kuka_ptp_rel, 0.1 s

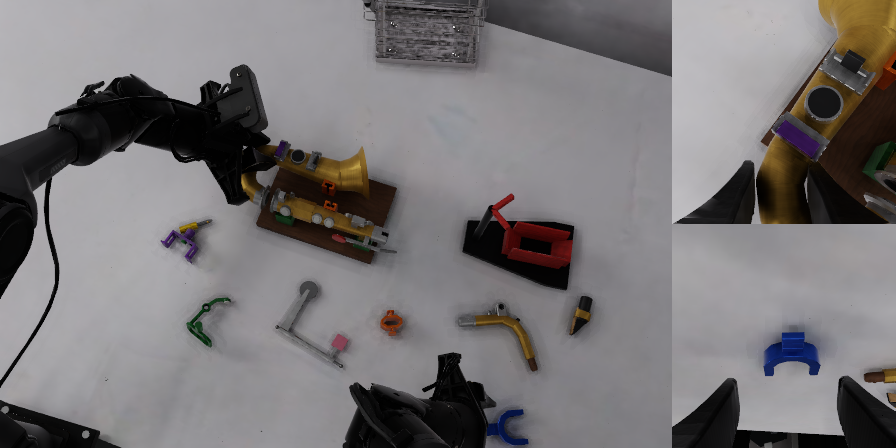R joints 53 105 -45 -35 61 -34, 203 -190 50, 24 -55 -80, 91 41 -1, 51. L joints -3 117 -69 -59 36 100, 442 184 62, 36 -49 -79, -82 -57 -1, 28. Camera 91 -45 899, 32 12 -94, 34 -94 0

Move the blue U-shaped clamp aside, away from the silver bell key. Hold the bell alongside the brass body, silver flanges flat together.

R: PTP_REL {A1 0.02, A2 0.05, A3 -0.04, A4 0.00, A5 0.01, A6 0.02}
R: GRIP(52.1)
L: GRIP(0.0)
